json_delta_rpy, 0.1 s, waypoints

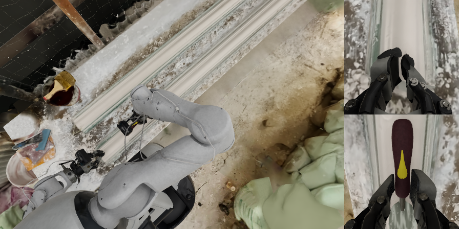R 214 -351 54, 0 42 -91, 100 1 0, 23. L 209 -96 43, 1 -82 -57, -100 -1 0, 0. Camera 31 -435 859, 11 -9 -99, -67 -75 0

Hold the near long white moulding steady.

{"right": {"position": {"x": 1.8, "y": -28.0, "z": -0.5}, "rotation": {"roll": -1.3, "pitch": 0.5, "yaw": 0.2}, "grip": 0.00}, "left": {"position": {"x": -1.7, "y": 0.4, "z": -4.1}, "rotation": {"roll": 1.0, "pitch": 0.2, "yaw": 0.3}}}
